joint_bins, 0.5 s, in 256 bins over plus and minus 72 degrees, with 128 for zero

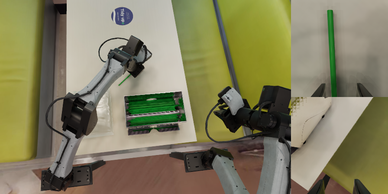R joints -22 56 65 -82 -25 -54, 186 -311 211, 40 30 -87, 58 -81 -1, 26. L joints -35 145 130 -53 4 16, 467 -33 35, 26 -28 -92, -78 -63 -4, 26. Camera 89 4 833, 27 -8 -96, -11 -99 5

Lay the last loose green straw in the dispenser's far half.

128 128 128 128 128 128 68 128 128 128 128 128 128 70
